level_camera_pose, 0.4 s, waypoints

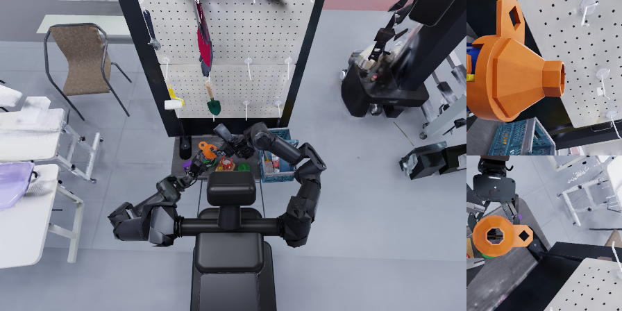R -74 1082 602, -54 75 38, 58 0 82, 50. L -140 1239 647, 52 17 84, 78 31 -54, 62. Camera 1480, 0 89 46, 100 0 0
R481771400446575538558500582050 L465810412552517584578531446062

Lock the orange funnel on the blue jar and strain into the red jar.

R481770401447576537557499582050 L465808410552516584579526445021
